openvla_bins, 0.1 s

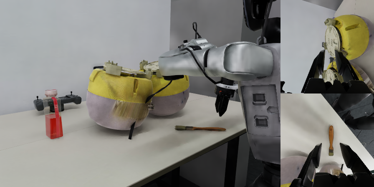R 291 66 861, -16 96 23, -14 21 -97, 45. L 141 -137 910, -25 8 97, 22 98 -2, 24. Camera 319, 0 -98 -21

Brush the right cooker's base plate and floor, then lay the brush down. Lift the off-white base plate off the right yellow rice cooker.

128 128 127 127 128 128 141 128 128 128 127 128 128 71
